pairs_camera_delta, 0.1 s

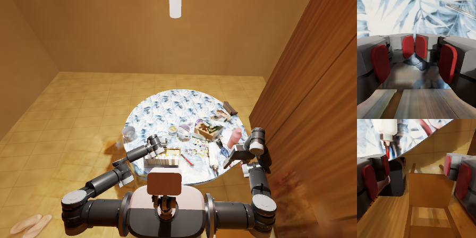R 378 327 1124, -3 63 78, 100 3 2, 105. L -149 221 1414, 2 26 97, 100 3 -3, 11. Camera 1246, 0 -63 -77

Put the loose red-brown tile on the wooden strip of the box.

R: grip=+1 | L: position x=+1 y=+1 z=+0 rotation rx=-0.2 ry=+0.1 rz=-0.1 grip=+1
